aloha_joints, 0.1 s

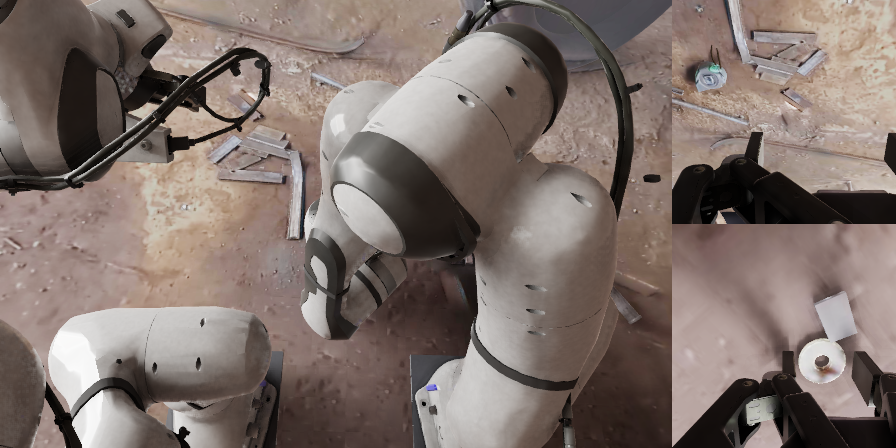R joints 49 20 -1 -164 2 183 -5, 223 25 8, 0 -1 -100, -77 64 0, 48. L joints 2 -64 8 -161 3 125 7, 343 269 443, 47 -1 -88, 3 100 0, 89. Camera -114 -2 969, 45 3 -89, 3 -100 -2
[0.039, -1.117, 0.136, -2.813, 0.056, 2.185, 0.119, 1.00, 0.859, 0.349, -0.012, -2.855, 0.032, 3.201, -0.079, 0.54]

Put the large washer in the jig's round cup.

[0.039, -1.117, 0.136, -2.813, 0.056, 2.185, 0.119, 1.00, 0.850, 0.354, -0.006, -2.854, 0.040, 3.205, -0.092, 0.10]
